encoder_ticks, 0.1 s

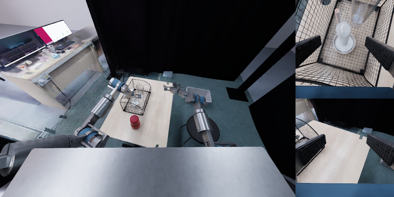R joints 125 -94 -86 -58 16 36 -25, 743 -193 207, 84 20 -50, 23 -97 0, 87. L joints -119 -109 113 -65 -162 -73 151, 649 138 131, 50 0 -87, -1 -100 0, 92. Torso joints 23. Base. Camera 53 -2 875, 62 1 -78, 0 -100 -1
3474,973,1069,1388,2229,2456,1759,87,693,808,3336,1311,209,1222,3765,92,23,0,0,2048

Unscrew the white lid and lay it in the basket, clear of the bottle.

3474,973,1069,1388,2229,2456,1759,88,698,810,3343,1278,205,1195,3765,93,23,0,0,2048
